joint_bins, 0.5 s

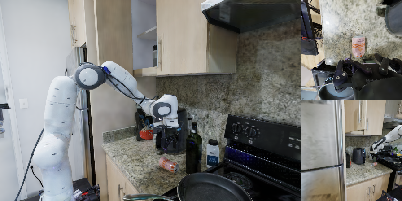R joints -16 13 3 -116 -2 129 70, 576 -130 122, 0 0 -100, 99 12 0, 88. Camera -46 -740 552, 61 78 -13, 79 -62 -2

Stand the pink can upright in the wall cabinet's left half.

126 143 129 122 141 144 116 254
